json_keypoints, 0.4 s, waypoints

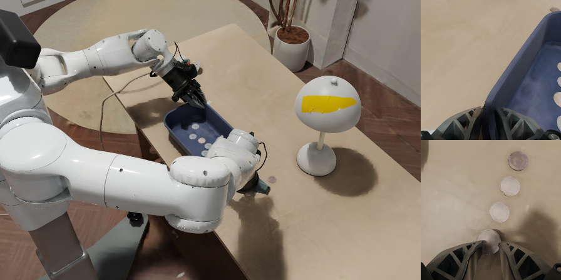R 480 -216 21, 28 12 -95, 40 -91 1, 23. L 560 130 47, 38 -60 -71, -83 -56 4, 11. Camera -43 -792 1086, 38 55 -74, 82 -57 0
{"right": {"points": [445.9, -230.0, 135.2, 471.3, -196.1, 21.0, 488.6, -235.2, 21.2]}, "left": {"points": [515.0, 201.6, 131.8, 547.4, 121.0, 47.6, 572.8, 138.2, 46.5]}}

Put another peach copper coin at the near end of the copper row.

{"right": {"points": [445.8, -230.9, 121.0, 472.8, -200.1, 6.7, 487.3, -233.0, 7.0]}, "left": {"points": [515.1, 201.5, 132.0, 550.5, 123.1, 47.5, 569.7, 136.2, 46.6]}}
